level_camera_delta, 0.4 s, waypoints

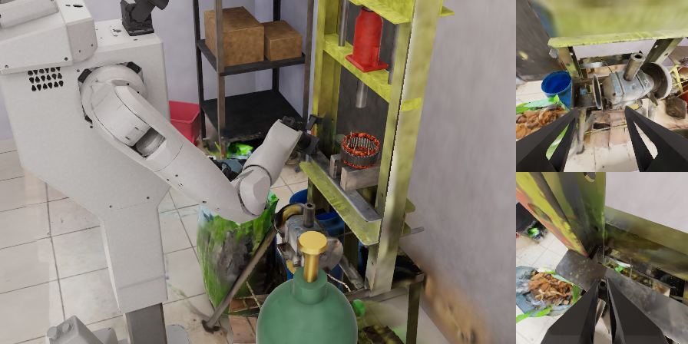R 200 1155 1829, 47 71 52, 74 0 -67, 14. L 11 1259 1720, 82 54 18, 21 0 -98, 71. Base. Camera 2160, 0 56 83, 100 0 0

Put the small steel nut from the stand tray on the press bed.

R502498500500500500520 L500500500500500500501 B499500501
